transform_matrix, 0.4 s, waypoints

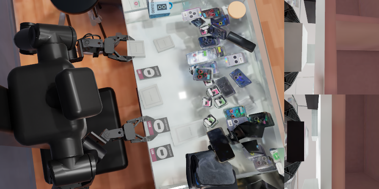R 322 -97 49, 96 3 -27, -3 100 0, 71. L 295 311 40, 95 -16 -27, 17 99 0, 84. Camera 236 -223 1768, 3 17 -99, 98 -18 0
right matrix: -0.272 -0.028 0.962 0.322 -0.009 1.000 0.027 -0.097 -0.962 -0.002 -0.272 0.049; gripper: 0.071
left matrix: -0.268 0.170 0.948 0.295 0.044 0.985 -0.164 0.311 -0.962 -0.002 -0.272 0.040; gripper: 0.084

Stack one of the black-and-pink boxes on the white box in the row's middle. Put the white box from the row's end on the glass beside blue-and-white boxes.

right matrix: -0.272 -0.027 0.962 0.319 0.001 1.000 0.028 0.007 -0.962 0.008 -0.272 0.067; gripper: 0.056
left matrix: -0.374 0.200 0.906 0.184 0.074 0.980 -0.186 0.318 -0.925 -0.002 -0.381 0.111; gripper: 0.068
